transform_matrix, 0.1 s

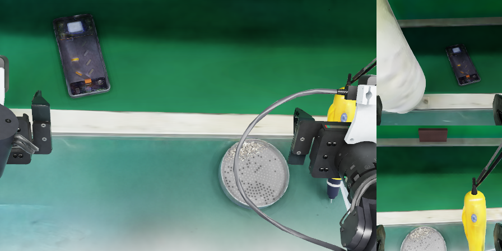R 228 -281 292, 81 -5 -58, -4 -100 3, 98. L 254 159 273, 85 1 -53, 0 -100 -2, 98. Camera -6 12 865, 35 -15 -92, -4 -99 15
right matrix: 0.582 -0.037 0.812 0.228 0.007 -0.999 -0.050 -0.281 0.813 0.035 -0.581 0.292; gripper: 0.098
left matrix: 0.531 0.002 0.848 0.254 -0.018 -1.000 0.013 0.159 0.847 -0.022 -0.530 0.273; gripper: 0.098

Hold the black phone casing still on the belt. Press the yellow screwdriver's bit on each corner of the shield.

right matrix: 0.590 -0.020 0.807 0.217 0.034 -0.998 -0.050 -0.281 0.806 0.057 -0.589 0.278
left matrix: 0.500 0.086 0.862 0.263 0.040 -0.996 0.076 0.136 0.865 -0.004 -0.501 0.256
